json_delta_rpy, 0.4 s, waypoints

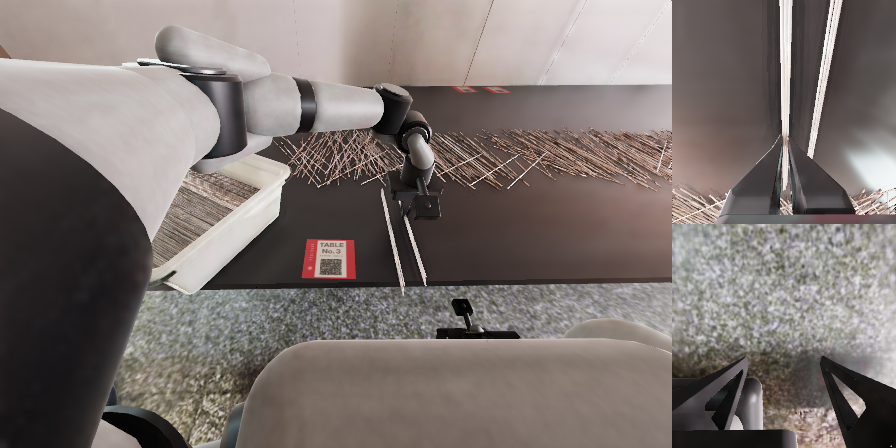R 304 -290 -351, 37 0 -93, 0 -100 0, 89. L 461 -101 21, -1 0 -100, 1 100 0, 6. Base. Camera 64 61 389, 70 0 -71, -1 -100 0

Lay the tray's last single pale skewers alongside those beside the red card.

{"right": {"position": {"x": -0.1, "y": 0.1, "z": -0.1}}, "left": {"position": {"x": 1.8, "y": -0.8, "z": -2.1}, "rotation": {"roll": 0.0, "pitch": -0.5, "yaw": 0.3}, "grip": 0.01}}
